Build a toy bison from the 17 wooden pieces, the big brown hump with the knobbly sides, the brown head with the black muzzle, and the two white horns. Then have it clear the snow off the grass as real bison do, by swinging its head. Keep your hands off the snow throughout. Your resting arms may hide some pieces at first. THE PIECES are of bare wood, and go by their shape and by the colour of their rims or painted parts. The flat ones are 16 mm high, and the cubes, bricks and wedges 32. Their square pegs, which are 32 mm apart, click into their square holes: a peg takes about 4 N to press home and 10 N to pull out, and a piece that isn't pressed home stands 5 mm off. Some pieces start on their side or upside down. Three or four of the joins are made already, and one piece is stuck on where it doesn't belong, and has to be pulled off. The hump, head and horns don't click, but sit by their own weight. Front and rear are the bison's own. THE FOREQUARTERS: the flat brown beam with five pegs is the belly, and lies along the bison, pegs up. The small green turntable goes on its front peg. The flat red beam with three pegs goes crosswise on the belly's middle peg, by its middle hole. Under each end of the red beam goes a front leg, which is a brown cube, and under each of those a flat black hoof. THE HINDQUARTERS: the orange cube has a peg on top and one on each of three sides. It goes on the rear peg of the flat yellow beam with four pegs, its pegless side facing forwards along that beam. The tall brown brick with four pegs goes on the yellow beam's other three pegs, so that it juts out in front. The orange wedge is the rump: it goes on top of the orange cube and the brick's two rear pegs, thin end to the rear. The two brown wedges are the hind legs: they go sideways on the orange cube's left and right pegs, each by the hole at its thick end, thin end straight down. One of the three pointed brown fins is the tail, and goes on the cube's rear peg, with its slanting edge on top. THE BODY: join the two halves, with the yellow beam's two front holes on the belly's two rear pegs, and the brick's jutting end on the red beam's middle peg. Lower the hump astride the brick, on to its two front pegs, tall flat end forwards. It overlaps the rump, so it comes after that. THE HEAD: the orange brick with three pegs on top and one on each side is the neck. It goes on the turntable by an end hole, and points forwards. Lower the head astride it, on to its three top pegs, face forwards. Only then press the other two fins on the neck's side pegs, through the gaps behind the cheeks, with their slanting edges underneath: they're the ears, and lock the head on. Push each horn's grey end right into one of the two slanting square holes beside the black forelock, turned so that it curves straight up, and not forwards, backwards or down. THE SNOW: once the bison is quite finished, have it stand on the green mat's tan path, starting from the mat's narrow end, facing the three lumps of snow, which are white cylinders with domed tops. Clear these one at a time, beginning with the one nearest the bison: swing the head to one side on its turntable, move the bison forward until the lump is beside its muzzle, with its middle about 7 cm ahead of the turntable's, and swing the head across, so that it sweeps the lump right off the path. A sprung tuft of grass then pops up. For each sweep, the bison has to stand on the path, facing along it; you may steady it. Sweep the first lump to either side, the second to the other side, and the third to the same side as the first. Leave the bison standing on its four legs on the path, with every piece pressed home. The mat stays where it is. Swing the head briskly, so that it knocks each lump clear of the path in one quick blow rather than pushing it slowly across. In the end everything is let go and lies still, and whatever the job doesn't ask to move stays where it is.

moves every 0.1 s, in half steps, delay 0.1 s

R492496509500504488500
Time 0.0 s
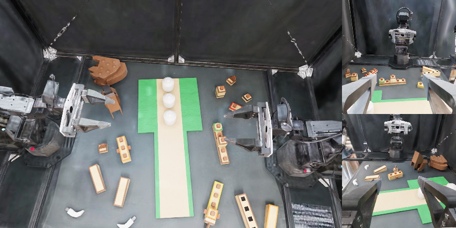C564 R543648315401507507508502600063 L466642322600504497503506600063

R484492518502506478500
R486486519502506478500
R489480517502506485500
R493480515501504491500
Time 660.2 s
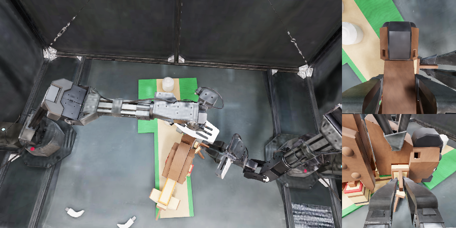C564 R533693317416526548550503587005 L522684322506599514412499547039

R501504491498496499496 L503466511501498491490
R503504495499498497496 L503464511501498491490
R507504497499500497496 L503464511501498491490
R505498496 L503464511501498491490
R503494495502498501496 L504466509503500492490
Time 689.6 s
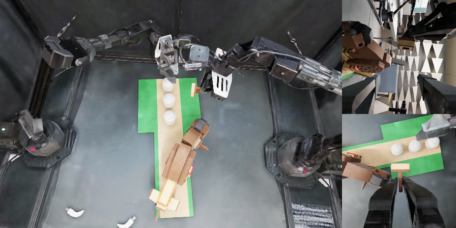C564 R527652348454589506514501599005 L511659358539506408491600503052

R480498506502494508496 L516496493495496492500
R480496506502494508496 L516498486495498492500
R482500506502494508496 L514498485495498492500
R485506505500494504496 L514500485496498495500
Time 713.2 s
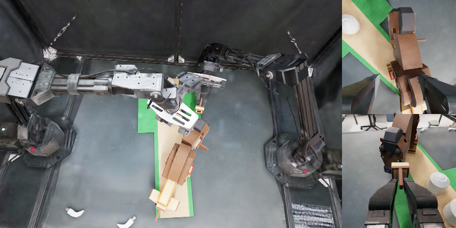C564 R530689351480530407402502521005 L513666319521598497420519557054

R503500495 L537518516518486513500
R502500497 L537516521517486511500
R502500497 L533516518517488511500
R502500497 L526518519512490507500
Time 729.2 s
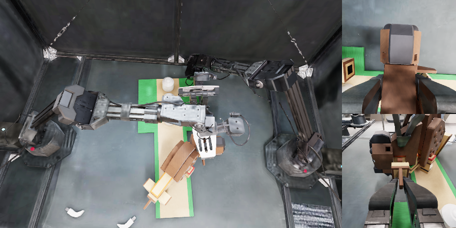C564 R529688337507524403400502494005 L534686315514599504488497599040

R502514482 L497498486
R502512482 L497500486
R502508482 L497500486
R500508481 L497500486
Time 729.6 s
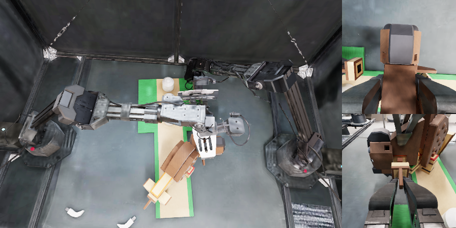C564 R529690335508524403400503493005 L534686315514599504488497599040

R501504484 L497500486
R501500491 L497500486
R500496496 L497500486
R499494497 L497498489
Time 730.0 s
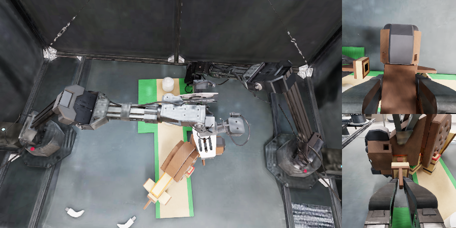C564 R530692332508523403400503493005 L534686314514599504488497599040

R501494498 L497498489
R501494498 L497500489
R501494498 L497500489
R501494498 L497500489
R499494497 L497500489
R499494497 L497500489
R500494500 L497498489
R500496500 L497500489
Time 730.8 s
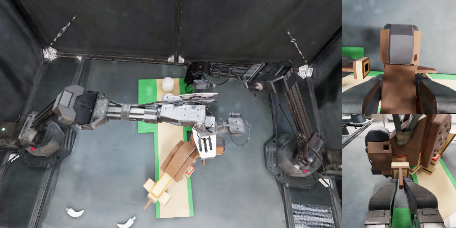C564 R530692332508524403400503493005 L534686314514599504488497599040

R501496498 L497500489
R499496497 L497500489
R501498491 L497500489
R502502485 L496500491
R500502481501500503496 L496500491
R501502487 L497498493
R500502488 L496500491
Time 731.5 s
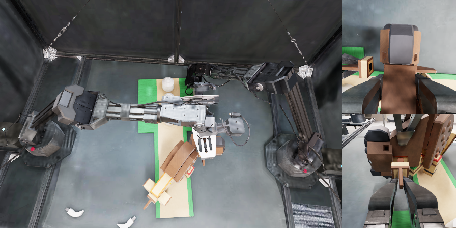C564 R530693330508524403400503493005 L534686314515599504488498599040

R501502487 L498498492
R499502483 L496500491
R499500483 L496498491
R500498488 L498498492
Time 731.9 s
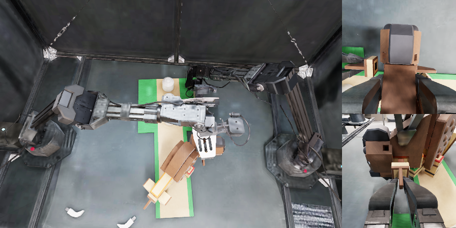C564 R530694328507524403400503493005 L534686314515599504488498599040

R500498493 L498500492
R499496497 L497500493
L498498492
R498496499 L497500493
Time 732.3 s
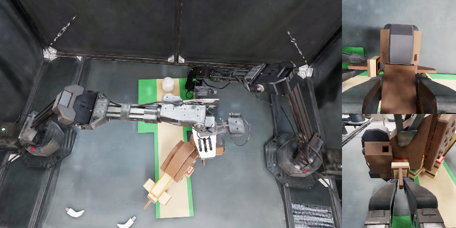C564 R530694327508524403400503493005 L534686314515599504488498599040

L497500493
L497500493
L497500493
L497500493
L497500493
L497500493
L497498493
L498500492
R500502496 L498500492
R498506492 L498500492
R499506490 L500498493
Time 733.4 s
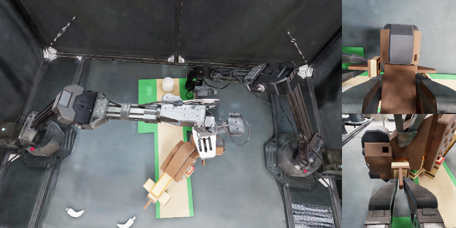C564 R530694326507524403400502493005 L534686314515599504488498599040

R499504487 L498498492
R498504492 L499500494
L499498494
R500500496 L500498493
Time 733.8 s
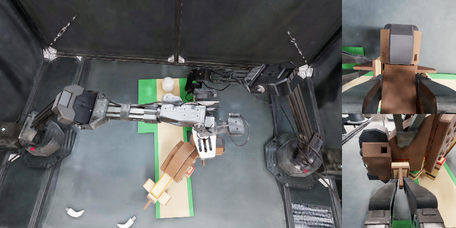C564 R530695325508524403400502493005 L534686314515599504488498599040

R502500489 L499500494
R501500491 L500498493
R501500491 L500498496
R500500496
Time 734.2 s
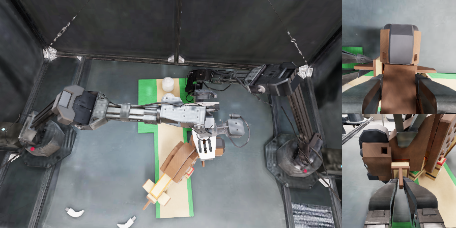C564 R530695324507524403400502493005 L534686313514599504489498599040

hold
L502498504
L501500506
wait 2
L502498504
L501500506
hold
L502498504
L502498504
hold
R501500498
R502498497499498502496 L502498504
R501500498
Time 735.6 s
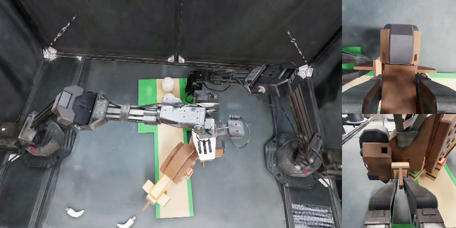C564 R530695323507524403400502493005 L534686313514599504489498599040

hold
R501502498
R501504498503500499496 L500500504
R498504499 L501500506
R497504501 L501500506
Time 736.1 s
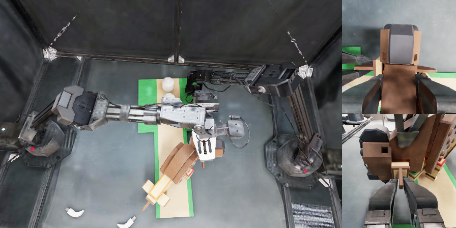C564 R530695323507524403400501493005 L534686312514599503489498599040

R496502500500502500496 L501500506
R497500498 L501500506
R498498499 L501500506
R498496499497502498496 L501500506
R500496500497500498496 L501500506
R503496499 L501500506
R504498500498498499496 L501500506
R507500500 L501500506
R506502499499498497496 L501500506
R504504500501498498496 L501500506
R504506500 L501500506
R502508501503500499496 L501500506
R497508501 L501500506
R494506501503502499496 L501500506
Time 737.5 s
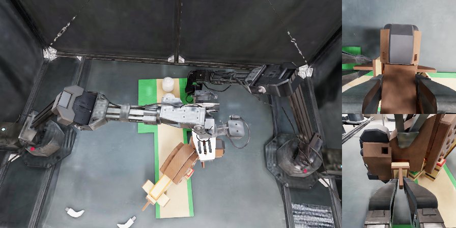C564 R530695323507524403400501493005 L534686312514599503489498599040

R494502499500504500496 L501500506
R494500499 L501500506
R496496500497502498496 L501500506
R497492501
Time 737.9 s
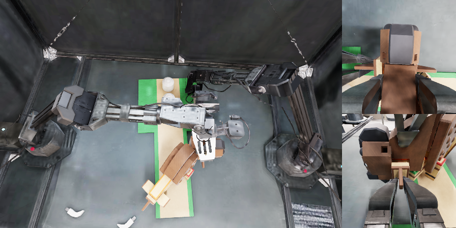C564 R530695323507525403400501493005 L534686312514599503489498599040

R500494500496500500496 L501502506
R503494502497498498496 L500502504
R504496500 L501502506
R508500503500496500496 L500500504
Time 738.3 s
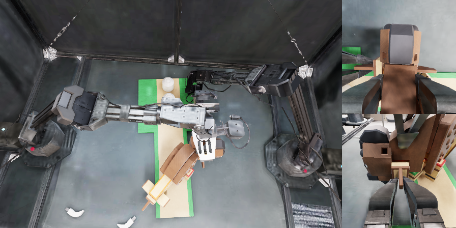C564 R530694323507523403400501493005 L534686312515599503489498599040

R506504501 L500502504
R506508501504496498496 L500502504
R503510502506498499496 L500502504
R502512501 L500502504
R500508500503500499496 L500502504
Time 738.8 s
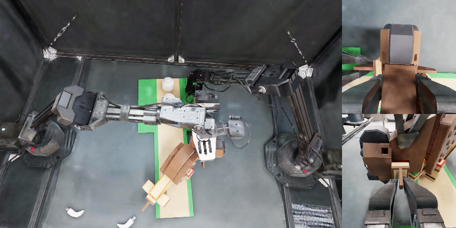C564 R530694323507524403400501493005 L534686312515599503489498599040

R499500502498502499496 L500500504
R499500497 L500502504
R500500493 L500500504
R500502496 L500502504
L501502506
L500502504
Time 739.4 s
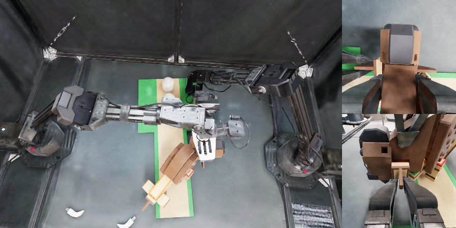C564 R530695323507524403400501493005 L534686312515599503489498599040

L500502504
R500502496 L500502504
L501502506
L500502504
L500502507
L500502504
L500502507
L501502506
L500502504
L500502504
R498500515 L500502504
R497500531 L500502507
R499484551 L499502506
R501472567 L500502504
R500482545 L500502504
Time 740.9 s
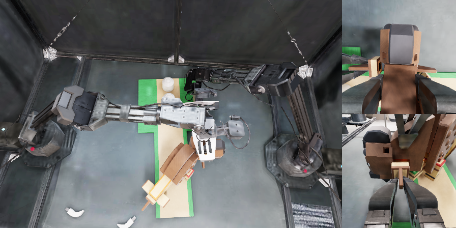C564 R530692325509524403400501491005 L534686312515599503490498599040

R500500514 L500502504
R496510495 L500502504
R497508493 L500502504
R496506491 L501502506
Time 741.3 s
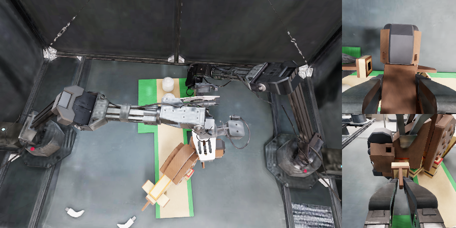C564 R531691328508524403400502492005 L534686312515599503490498599040

R496506491 L501502506
R496504491 L500502504
R496504491 L500502504
R496502491 L501502506
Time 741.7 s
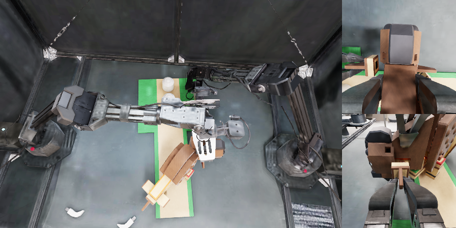C564 R531693325509524403400503492005 L534686312514599503490498599040

R494500494 L500502504
R496498500 L500502504
R495496504 L500502504
R497496505 L500502507
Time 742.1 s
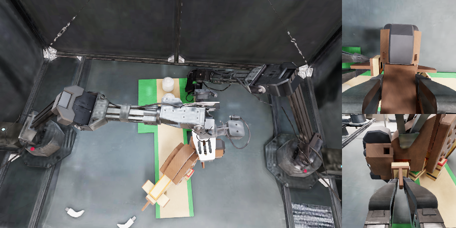C564 R531694324509524403400503492005 L534686312514599503490498599040

R496496507 L500502507
R496496507 L500502504
R496496507 L500502504
R496496507 L500502504
R496496507 L500502504
R496496507 L500502507
R497498505 L500502504
R498500503 L500502504
R500500504 L500502504
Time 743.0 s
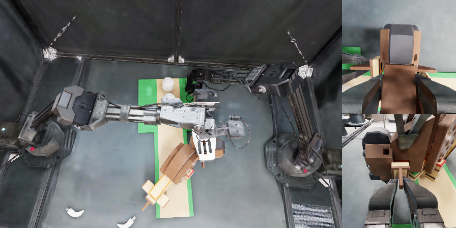C564 R530693324508523403400502492005 L534686312514599503490498599040

R500500504 L500502504
R500498504 L500502504
R500500504 L500502504
R500500504 L500502504
R500500504 L500502504
R500498504 L500502504
R500500504 L500502504
R500500504 L500502504
R500500504
R500500504
R497502501
R495506497
R496506495
R499506497
R501504498
R503504492
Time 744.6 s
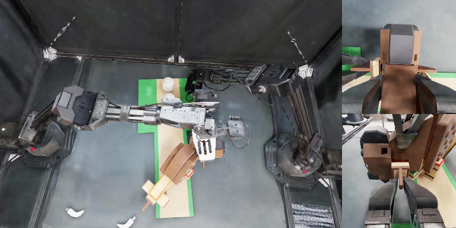C564 R530694324507524403400501493005 L534686312514599503490498599040

R501504487
R502502485
R502502489
R501502494
R501500494
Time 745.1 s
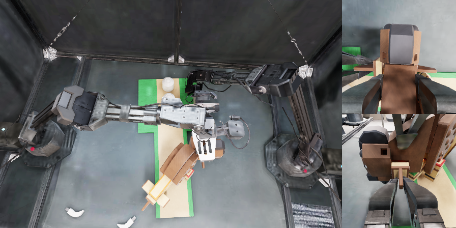C564 R530694322507524403400501493005 L534686312514599503490498599040

R501502494
R501500494
R500500496
R501500494
R501502494
R501502494
R501500494
R501502494
R501500494
R501500494
R501502494
R501502494
R501500494
R500502496
R500502496
R505500496498496499496
R505500496
R505500496
R502502497
R502504497
R499506497
R499506497501498498496
R497504498
R496504495498500499496
R496502495
R495500497
R498498496
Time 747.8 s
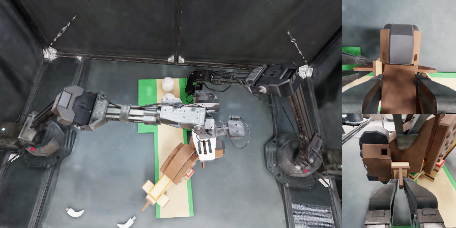C564 R530694322507524403400501493005 L534686312514599503490498599040

R500498496497498498496
R502498497
R504500498497496498496
R506502499
R506506499501496498496
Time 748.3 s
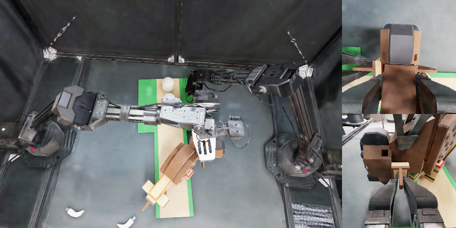C564 R530693322507523403400501493005 L534686312514599503490498599040

R505508496
R502510497502498497496
R501512498
R497510498503500499496
R495508497
R496504495498500499496
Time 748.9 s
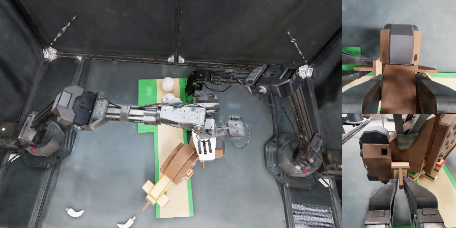C564 R530694322507524403400501493005 L534686312514599503489498599040

R495500497
R498498496
R499494497494500499496
R502494497495498497496
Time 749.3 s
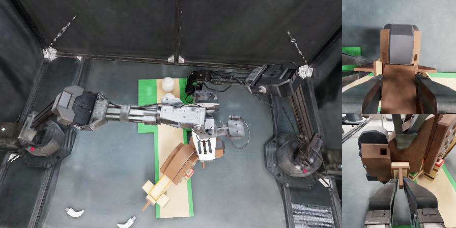C564 R529694322506524403400500494005 L534686312514599503489498599040

R505496496495496497496
R507500497498494496496
R508504498499494497496
R507510497502494497496
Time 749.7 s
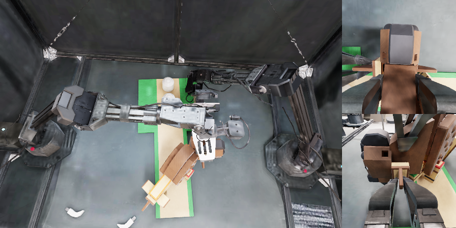C564 R530693323507523403400500493005 L534686312514599503489498599040

R507512497504494498496
R504514498504496498496
R500516496506498499496
R499510497501498498496
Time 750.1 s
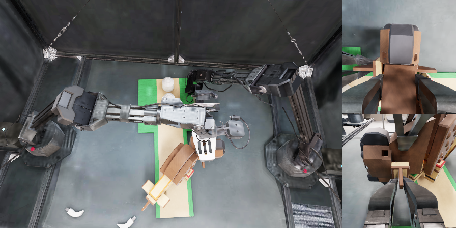C564 R530694322507524403400501493005 L534686312514599503489498599040

R499500497498500499496
R501500494
R501500491
R501500491
